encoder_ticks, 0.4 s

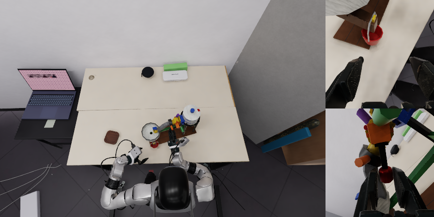R joints -35 -17 60 -17 57 -44 -53, 332 -8 176, 98 14 11, 16 -48 -86, 23. L joints 13 63 24 -37 -43 47 -52, 210 164 96, 39 -68 -62, -83 -55 8, 70. Camera 20 39 1116, 44 0 -90, -2 -100 -1
1653,1851,2736,1857,2699,1550,1448,23,2191,2764,2320,1624,1557,2588,1457,70

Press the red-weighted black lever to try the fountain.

1653,1878,2728,1842,2732,1529,1458,23,2191,2764,2320,1624,1557,2588,1457,70
